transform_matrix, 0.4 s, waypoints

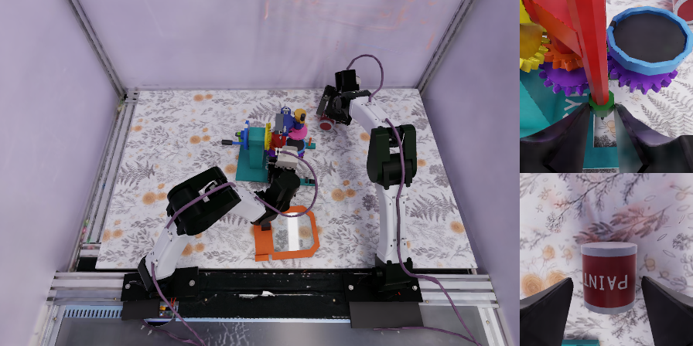R 585 -214 54, 62 3 -78, -26 -94 -24, 68. L 377 -37 71, 98 -8 -17, -9 -100 -5, 22. Camera -194 15 965, 51 2 -86, 1 -100 -1
right matrix: 0.739 -0.256 0.623 0.585 -0.351 -0.936 0.032 -0.214 0.575 -0.242 -0.782 0.054; gripper: 0.068
left matrix: 0.161 -0.087 0.983 0.377 -0.062 -0.995 -0.078 -0.037 0.985 -0.048 -0.165 0.071; gripper: 0.022

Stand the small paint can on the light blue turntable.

right matrix: 0.726 -0.260 0.637 0.591 -0.373 -0.927 0.047 -0.214 0.578 -0.271 -0.769 0.037
left matrix: 0.161 -0.087 0.983 0.377 -0.064 -0.995 -0.077 -0.037 0.985 -0.051 -0.166 0.071; gripper: 0.000
